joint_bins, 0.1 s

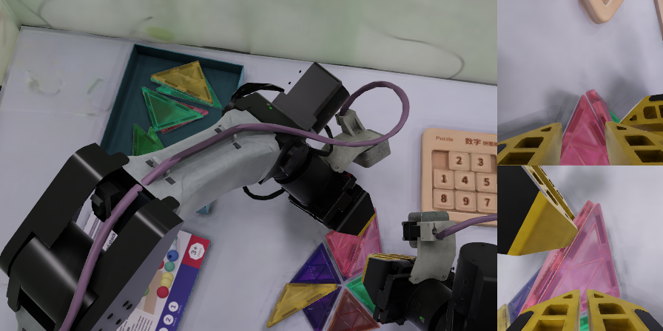R joints 2 60 11 1 -28 7, 237 -144 39, 57 49 -66, 26 -87 -42, 4. L joints -35 121 81 -34 42 -4, 291 -110 43, -22 -66 -72, -52 -54 66, 29. Camera 56 -2 817, 35 4 -94, 11 -99 0

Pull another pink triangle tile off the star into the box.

128 128 128 128 128 128 11 128 128 128 127 128 128 34
